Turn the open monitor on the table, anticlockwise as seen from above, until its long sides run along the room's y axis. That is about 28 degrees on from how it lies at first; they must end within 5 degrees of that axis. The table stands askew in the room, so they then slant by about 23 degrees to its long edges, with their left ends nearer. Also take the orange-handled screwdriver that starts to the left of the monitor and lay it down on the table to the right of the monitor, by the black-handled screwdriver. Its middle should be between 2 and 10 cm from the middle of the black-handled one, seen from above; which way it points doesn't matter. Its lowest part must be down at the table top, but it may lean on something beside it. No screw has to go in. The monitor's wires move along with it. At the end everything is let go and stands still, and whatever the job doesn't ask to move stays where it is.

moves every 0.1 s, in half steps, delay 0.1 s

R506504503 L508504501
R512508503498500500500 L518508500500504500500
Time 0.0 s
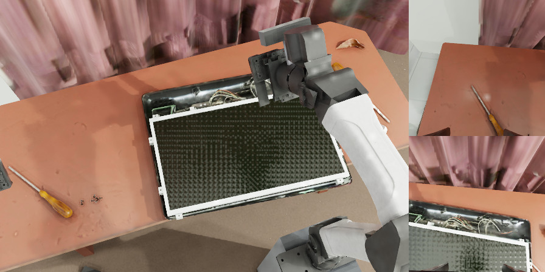C564 R538690377477570568594498535075 L394690322474572564594503535074

R521518506494500499491 L536518500500508500492
R533528508490502501491 L555530498498510500492
R547544511486502501484 L579552494494514499491
R555558512482502500495 L592568490490514499493
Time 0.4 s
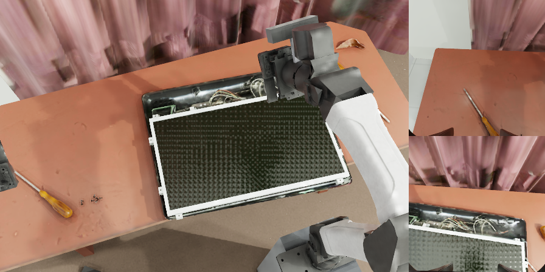C564 R542690378478569569595498532063 L400689324478569569596502529062

R563574513476500499485 L604576489488516499488
R565582513474498501489 L606578489490514501493
R565588511474498501483 L606578489490514501486
R565588509474496503493 L604578487490514503493
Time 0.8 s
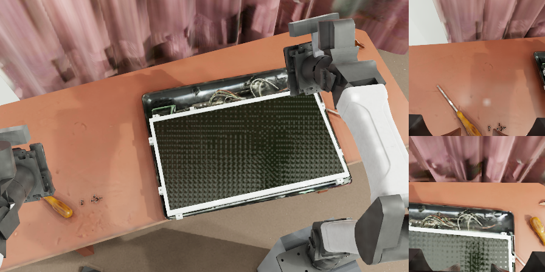C564 R554696383482574564596501527043 L419697325488570570599502515043

R564586507474496503484 L604578487490512503486
R566584507474498503492 L604582489490512503494
R565580509475498503483 L602592489487512505486
R567572513477498504492 L598598486485512506495
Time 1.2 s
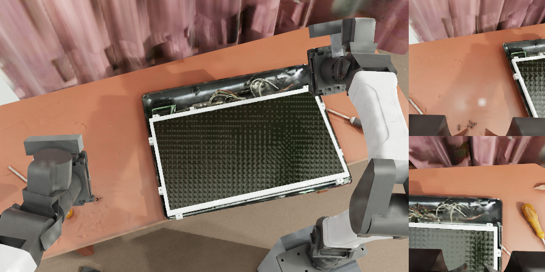C564 R566707386483581556597504523024 L440703326499568573600501501022

R565562515479498504485 L592596484485512508488
R561554517483498504495 L586592485485512508500
R551546513485498504493 L570584485487510509495
R543542509485498504500 L556578486487508509500
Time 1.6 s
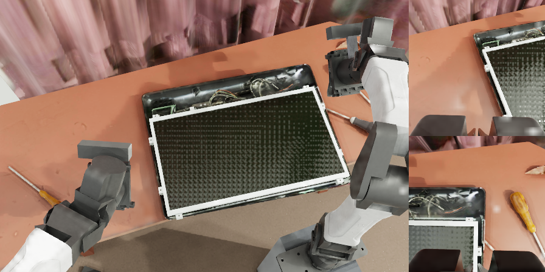C564 R578717389484586548598507520006 L459712327507570571599501489005

R530534505489498505494 L536564488489504509494
R520526504492498503494 L521554488491502509500
R510520499494496503500 L507542491493498507500
R504514498494496503500 L499534492493498507500
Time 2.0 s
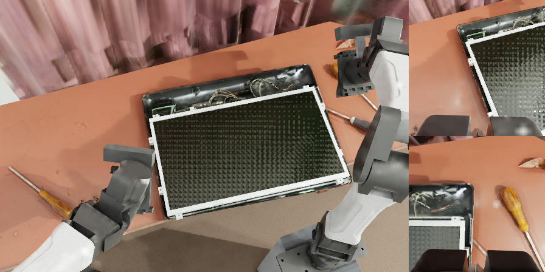C564 R583720390483588545598508520001 L467717327510571570599502485000

R503514494494498503500 L493534491493498507500
R500514496496498504499 L493534491493498507500
R500516496494500503499 L493532491493498507500
R501516494494500503499 L493534489493498507500
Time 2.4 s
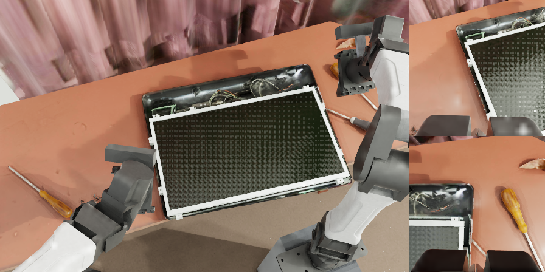C564 R583720391483588544598508520001 L467717327509571570599502485000

R500514496496500504499 L493530489493498507500
R500508496 L493524489493498505500
R500504498 L493516491
R498504498 L495510493
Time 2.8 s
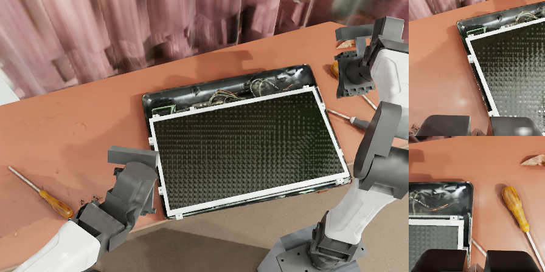C564 R583722390482589543597510520001 L467720326507572569599504486000

R498504498 L496506496
L498506496
L498504496
hold
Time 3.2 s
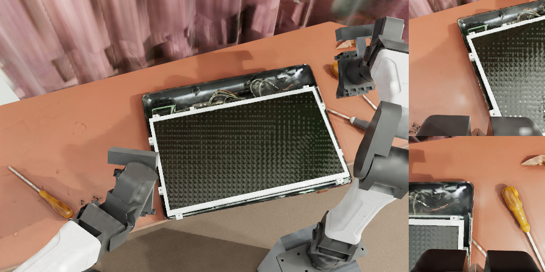C564 R583722390482588543597510520001 L466721326506573568599504486000

hold
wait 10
R499508510494500499499 L502510504
R496514522488498499499 L503520506
R493522548481498494499 L505542511
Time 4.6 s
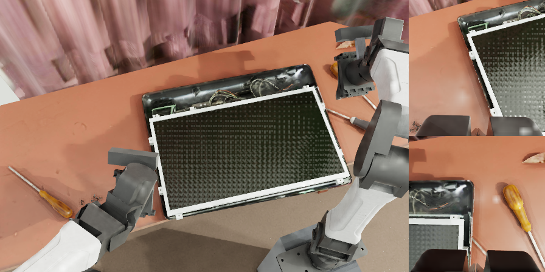C564 R583724390481590540597512520001 L466722326506574567599504486000

R496520576481498490499 L505556511
R496510574487498489499 L501550508
R497522564489500489499 L500548504
R500532558487502489499 L503546508
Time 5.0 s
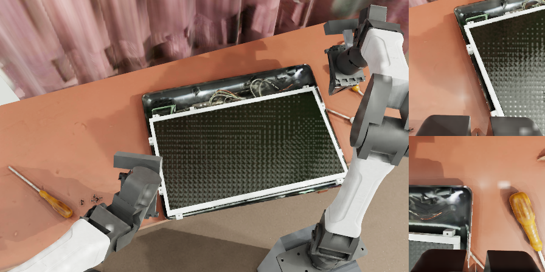C564 R581730398480595526597514521001 L467730327506574567599505486000

R497538548493502489499 L507542507
R493540531497502492499 L510536503
R488520517501502492499 L516518504
R483508510503502492499 L521506508
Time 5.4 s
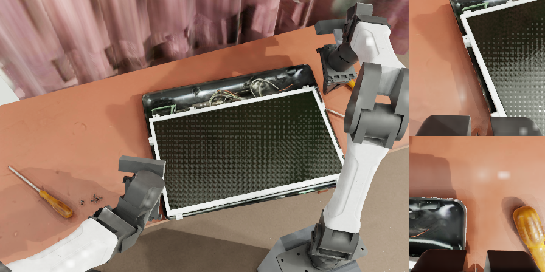C564 R580738403482596520597513521001 L468737327506575566599505486000

R474504503502502496499 L527496511505502494500
R466502496500500500499 L535488516505502492500
R460496498499500506499 L544480517505506487500
R450490499501500512500 L557474516506508481500
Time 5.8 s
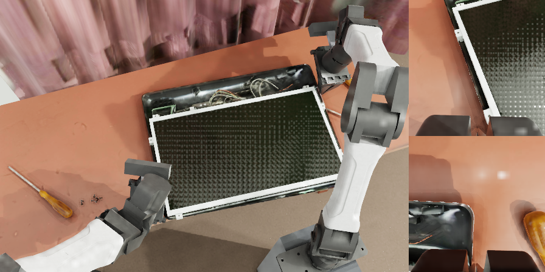C564 R578740403483597519597512521000 L471739326507575565599505484000

R436490499500496518499 L567466517507510475500
R420490497500494522500 L573464514505512472500
R409490502501488524500 L572464508505508474500
R397490505501484526500 L581464499503506472500
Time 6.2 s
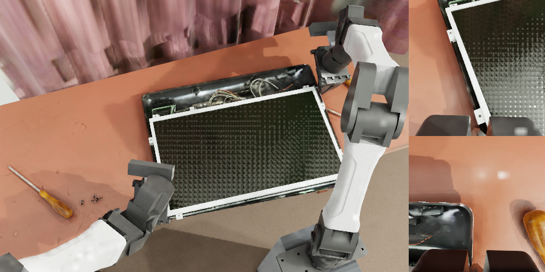C564 R577740403484597519597513519000 L473739326509575566599502484000

R388488512501478526500 L584464489503502472500
R377488519503474528500 L589464477501500472500
R368486528505470531500 L592466472499500472500
R362484528505468533500 L596466466497500470500
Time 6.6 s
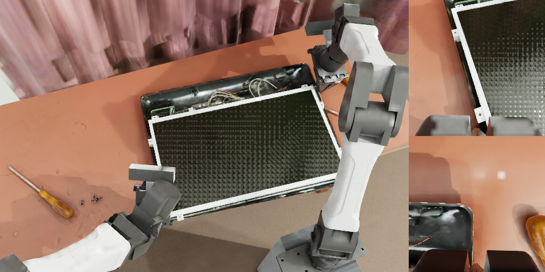C564 R576740404485597519597510523000 L474739324503574567600503491000

R358482527504468535500 L596464468497498468500
R359482525504468537500 L598464468497496468500
R357480521502466536500 L598462470499494468500
R357480517502466536500 L597462474500494466500
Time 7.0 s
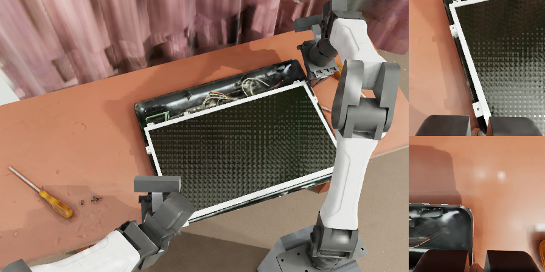C564 R571740409484597519595510531000 L477739317498575566600504499000

R358482513502466536500 L595462480501490468500
R358482511502468536500 L592460486501488468500
R358482507500468534500 L589460491505486468500
R357482505498468534500 L589460495505484468500
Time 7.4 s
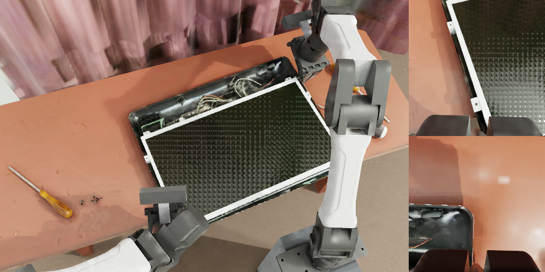C564 R565740412481597518591510539000 L480739311493576565600504507000

R355482503498466534500 L589460497507482471500
R353484500498466536500 L589460499507480471500
R352484496498466536500 L587460499509480471500
R352484494498466536500 L586460501509480469500
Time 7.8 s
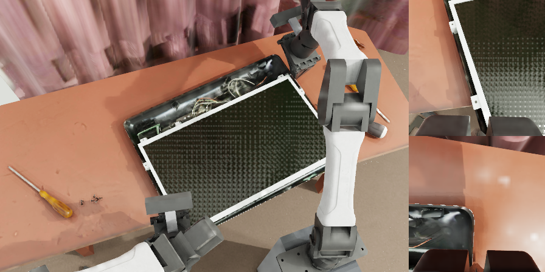C564 R560740415480596517588510547000 L483739307485575564599505516000

R348484490496466536500 L586462503511480469500
R348484488494468536500 L586462505511478469500
R347486486494468536500 L584460509513476471500
R357486481494472536500 L577462516513482471500
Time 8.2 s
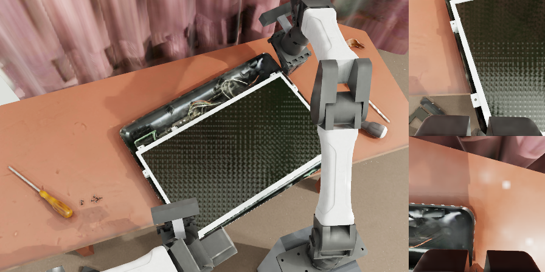C564 R554740417478596516583510555000 L486739303479575563597506525000

R357486479492472535500 L576462518515480469500
R356486475490470535500 L576464518515480471500
R354486472490470535500 L576464518515480471500
R361488469490474535500 L574466520515484471500
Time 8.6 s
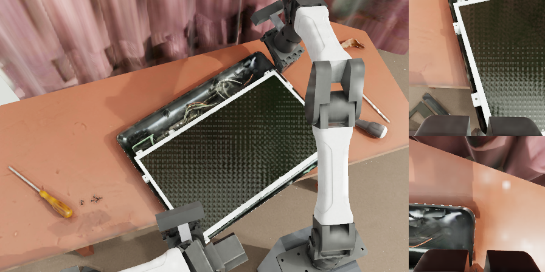C564 R550740419477596516579509561000 L489738301473573562594506533000

R365488465488476535500 L570466522515486471500
R367488464488476535500 L570466524513488471500
R363488463488476535500 L570468522513488471500
R361488463486474535500 L572468522515486473500
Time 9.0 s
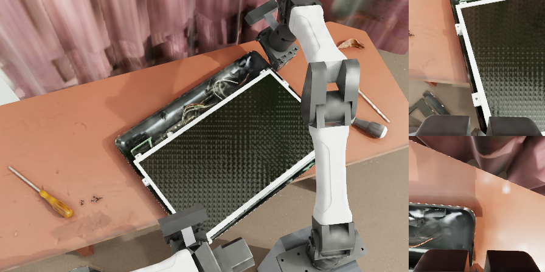C564 R548740420476596516577509563000 L490738300471573562593506537000

R361488461486476535500 L572468522515488473500
R363488461486476535500 L570468524515488473500
R366488458486476535500 L568468525515488473500
R370488458486478535500 L565468527515490473500
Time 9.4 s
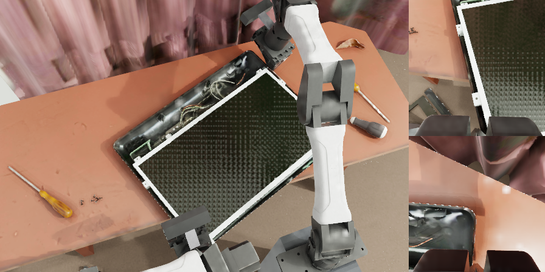C564 R545740421475596515574509566000 L492737299468572561591506541000

R374488456486480535500 L563468529515494473500
R378488455484482533500 L561468531515494473500
R378488455484482533500 L561468531515496473500
R378488455484482533500 L561468531515496473500
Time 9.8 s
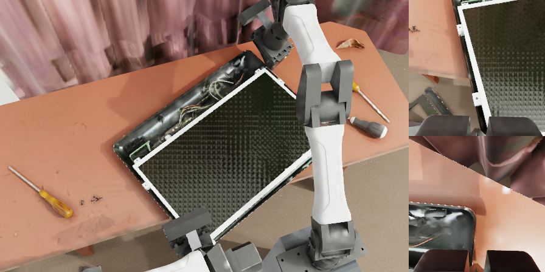C564 R544740421475596515573509568000 L492737298467572561590506542000

R378488455486484533500 L561468531515496473500
R378488455486484535500 L561468529515496473500
R378488453484484533500 L561468531515496473500
R386488456487484531500 L555470528513496475500
R396488461489486531500 L552472526512496477500
R417490471491488525500 L540476518510496481500
R438492479494490521500 L529480511508498485500
R463482488500494518500 L515476506505498490500
R486474497504498515500 L502470496503500494500
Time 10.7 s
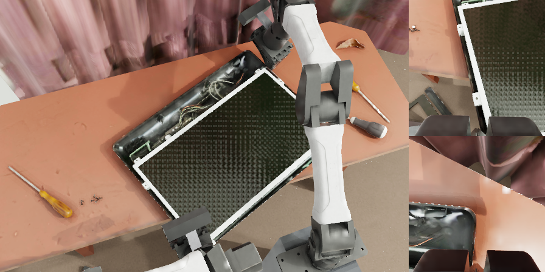C564 R544740421475596515573509568000 L492737298467572561590505543000

R501448492506500515514 L493448493502500496514
R513424491511502513505 L487426493500500496505
R497400474512508519507 L481410504503496492506
R480376460515516526500 L480404514505492487500
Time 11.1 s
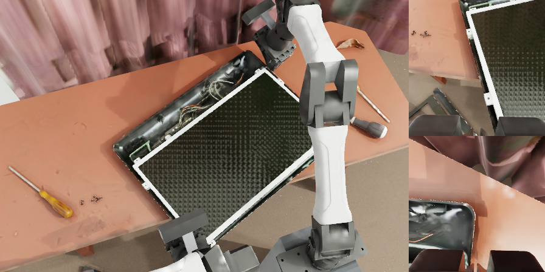C564 R546739420471594515573512567004 L488733296463571559590511542004

R448376438510526535507 L469420523508488485510
R420384419503534543507 L452438533508482483505
R399406409499540546514 L430458537507480487511
R392430400491544545513 L410476531505480492508
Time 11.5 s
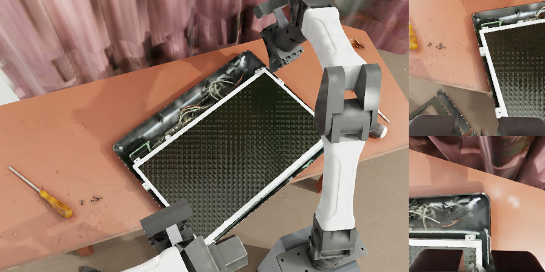C564 R542725410461589524580519557007 L481724298462572558587508548012

R393442392485548547516 L408484530503480494512
R395442392483550546512 L410486531503482494506
R399438391481552546517 L410484531503482494511
R401436393481552546512 L408486528502484496506
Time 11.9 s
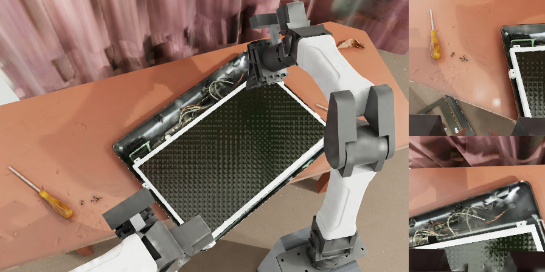C564 R527720394449581530584539538022 L465723302455572553580507559027

R403438393481552546516 L410486529502484496512
R405442393479554546511 L409486526502484498506
R409446396477554546517 L409488526502486498512
R412450400475558544513 L409488526502486498506
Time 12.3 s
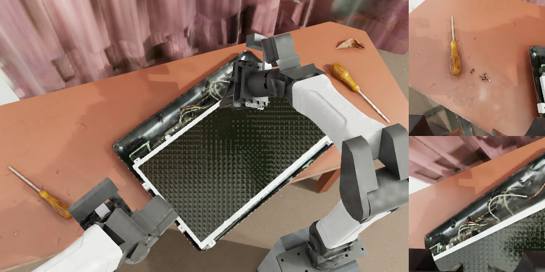C564 R511713376439570537579559517036 L449723306449572547572506569042

R418454405475560542517 L409488524500486500511
R421456409475562542511 L409490522498488500506
R435460427480560538514 L419490520498490498510
R446462442482558536509 L430490517498492498505
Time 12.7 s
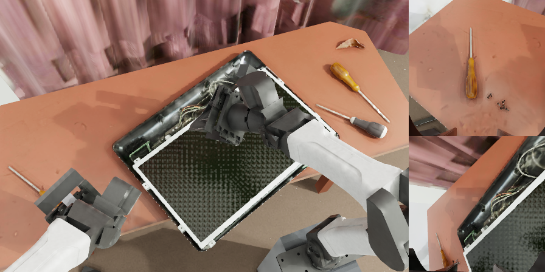C564 R494707354434561544565576493051 L432723310442571540562506578057

R465468468487550529510 L452492513498496496505
R479472486490542521507 L469492509
R493478505495532513507 L485492504501502494500
R501480510499522510506 L496490504503504494500
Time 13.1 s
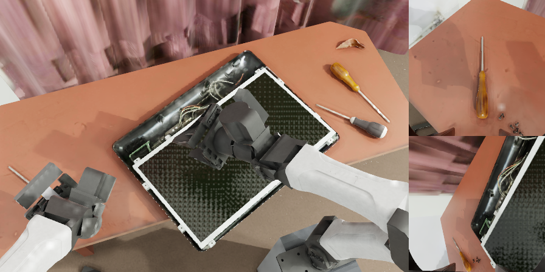C564 R489706348436558550556580478055 L425723311440571537559508580061

R505480511503514508506 L502490504505504494500
R503482506503510506506 L502490504505502494500
R502482502503506506506 L501490506505502494500
R502482500505506507506 L501490506505502494500
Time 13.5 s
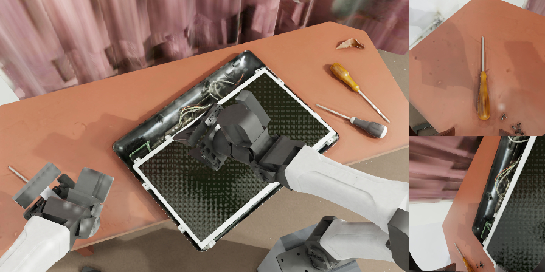C564 R489706349439558553553580474055 L425723311441572537560508580061

R500484500504504504506 L502492504505502494500
R500492500502502502506 L502496502
R500498502500500500506
R500498500500500500506
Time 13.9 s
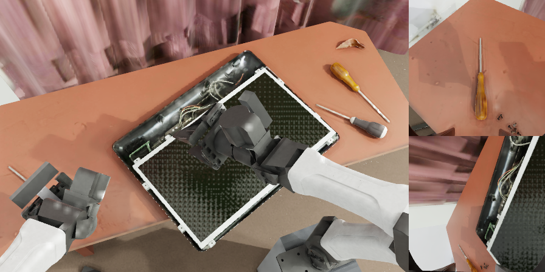C564 R490704350438556556551582474055 L425722312443572539561505579061

R500498500500500500506
R500498500500500500506 L491518507
R500498500500500500506 L482536514500498500500
R500498500500500500506 L474552513496498502495
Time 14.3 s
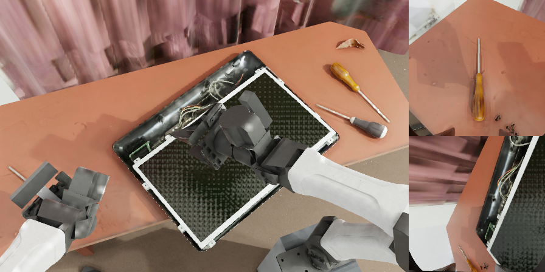C564 R490704350438556556551582474055 L424723313444572541560502580061

R500498500500500500506 L475560509492498503495
R500498500500498500506 L477560504487500505500
R500498500500498500506 L482552500488500503500
R498498500502500500506 L488540501490502503500
